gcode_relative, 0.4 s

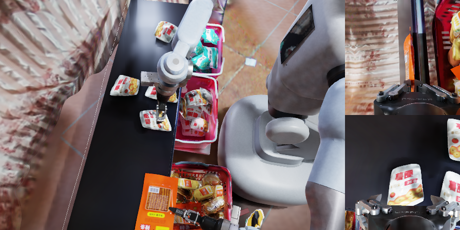R 483 80 89, 19 5 -98, 17 -99 -1, 103. L 374 424 13, 96 -22 -18, -17 4 -98, 10. Camera 349 530 1002, 7 -44 -90, -99 -16 0

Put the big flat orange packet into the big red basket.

T1 G91 G1 X-15.6 Y0.3 Z39.3 A0.0 B0.0 C0.0 S103.3
T2 G91 G1 X-4.8 Y-0.1 Z44.6 A0.1 B0.2 C0.0 S1.8
